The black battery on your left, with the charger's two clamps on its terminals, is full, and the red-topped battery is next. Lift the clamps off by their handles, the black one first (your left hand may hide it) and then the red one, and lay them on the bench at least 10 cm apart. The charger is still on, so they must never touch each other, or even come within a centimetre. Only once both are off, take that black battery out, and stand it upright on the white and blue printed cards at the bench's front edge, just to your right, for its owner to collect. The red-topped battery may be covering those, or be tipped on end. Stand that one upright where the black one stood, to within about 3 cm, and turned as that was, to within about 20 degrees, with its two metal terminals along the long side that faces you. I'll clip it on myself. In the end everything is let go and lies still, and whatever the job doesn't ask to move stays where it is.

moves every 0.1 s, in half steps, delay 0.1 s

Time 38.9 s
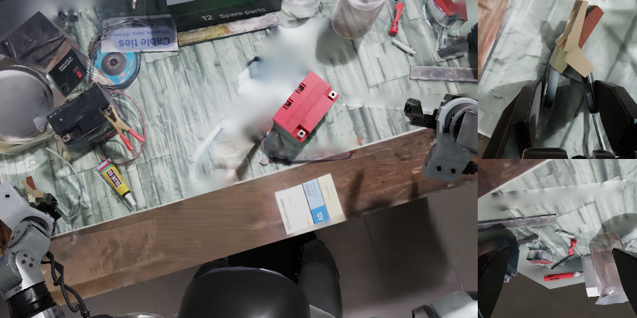C581 R572677292504593537403496522081e575626234 L393716257469585542579498562043e428666201

L502504498
hold
hold
hold
hold
L502502500500500500518
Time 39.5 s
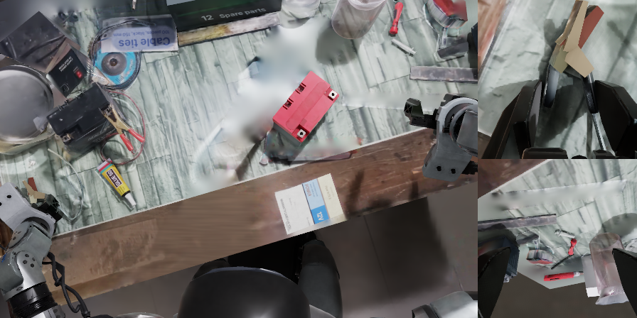C581 R572677292504593537403496522081e575626234 L393717257469585542579499562043e428666201

L500502500500500500518
L500500500500500500512
hold
hold
hold
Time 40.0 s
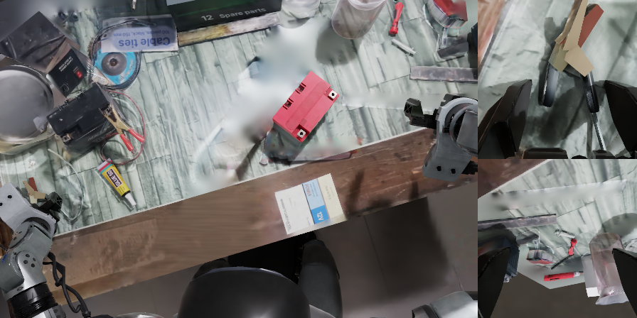C581 R572677292504593537403496522081e575626234 L394717257469585542579499561059e428666201

hold
L502480500
L504462500
L520442507504502504500
L533434514508502506500
L561434524512504509500
L578438529513506513500
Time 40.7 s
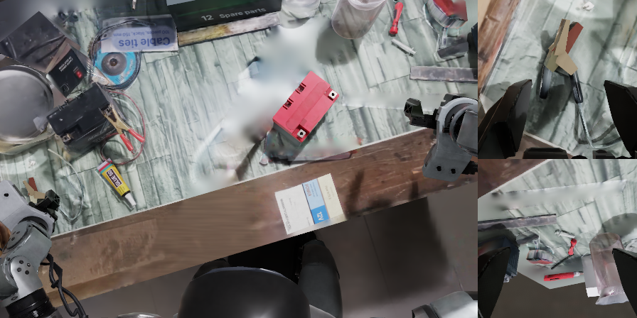C581 R572677292504593537403496522081e575626234 L396709257466584543579501561059e428665199

L586448531513508515500
L582454531515508515500
L577464527511508513500
L578472529511506513500
L580476533511506513500
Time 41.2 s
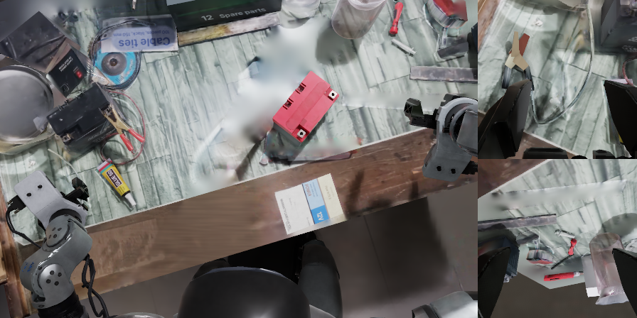C581 R572677292504593537403496522081e575626234 L413697264458574552581505559059e434672199

L578482533511506513500
L574488534511508513500
L574494538511506515500
L574498538509506515500
L570500538509506515500
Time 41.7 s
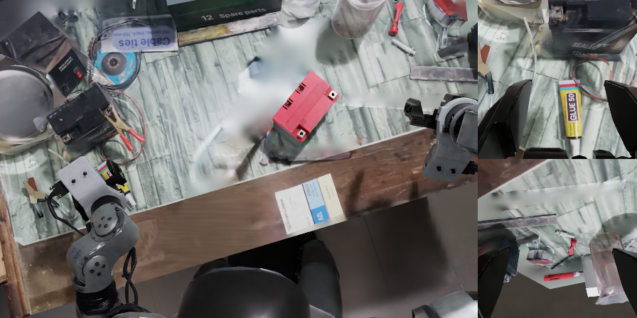C581 R572677292504593537403496522081e575626234 L428694272454565560583507556059e441679205

L562502536509506515500
L554502531507506510500
L546502527506506508500
L535502518504504506500
L529502516504504504500e531510510
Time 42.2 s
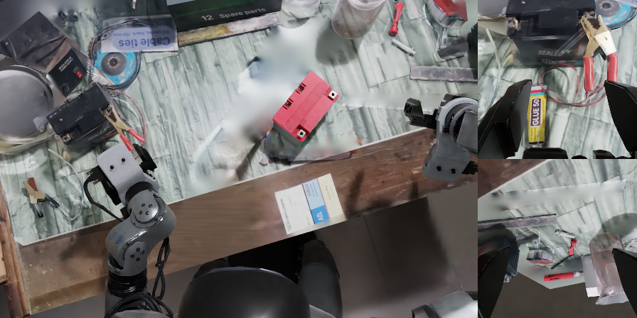C581 R572677292504593537403496522081e575626234 L438694278450558564583511554059e447682211

L527502514504504504500e532510508
L527502514504504504500
L523498513504504504500
L525498514
L525498512504504500500
